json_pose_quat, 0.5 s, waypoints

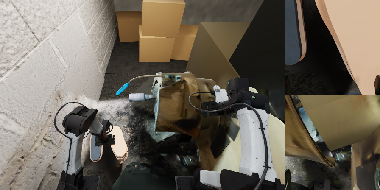R 276 -361 648, 44 -1 -90, -3 -100 0, 98. L 278 244 191, 7 -3 -100, 11 -99 4, 98. Camera -81 0 1170, 66 -2 -75, 0 -100 3
{"right": {"position": [0.276, -0.361, 0.648], "rotation": [0.003, 0.974, -0.014, 0.225], "gripper": 0.098}, "left": {"position": [0.278, 0.244, 0.191], "rotation": [0.017, 0.998, 0.054, 0.036], "gripper": 0.098}}

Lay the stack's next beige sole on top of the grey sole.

{"right": {"position": [0.276, -0.360, 0.648]}, "left": {"position": [0.183, 0.147, 0.191], "rotation": [-0.001, 0.984, 0.178, 0.006]}}
